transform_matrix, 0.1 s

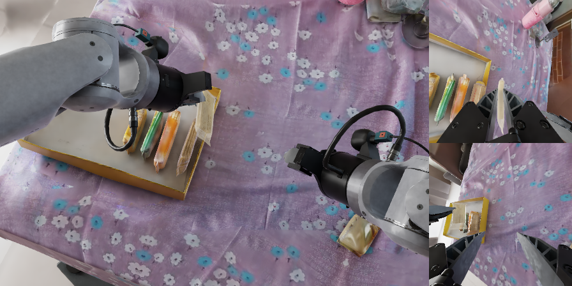R 360 -180 150, 49 35 -80, -24 -82 -51, 57. L 469 -23 150, 23 -54 -81, -9 -84 54, 8. Camera 101 -4 859, 39 -5 -92, -3 -100 4
right matrix: 0.836 -0.241 0.492 0.360 -0.444 -0.825 0.350 -0.180 0.322 -0.512 -0.797 0.150; gripper: 0.057
left matrix: 0.970 -0.088 0.228 0.469 0.052 -0.837 -0.545 -0.023 0.238 0.540 -0.807 0.150; gripper: 0.008

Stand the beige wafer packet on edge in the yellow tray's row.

right matrix: 0.817 -0.330 0.473 0.339 -0.482 -0.841 0.246 -0.208 0.316 -0.428 -0.846 0.141; gripper: 0.058
left matrix: 0.968 -0.124 0.220 0.474 -0.007 -0.885 -0.466 0.002 0.252 0.450 -0.857 0.148; gripper: 0.004
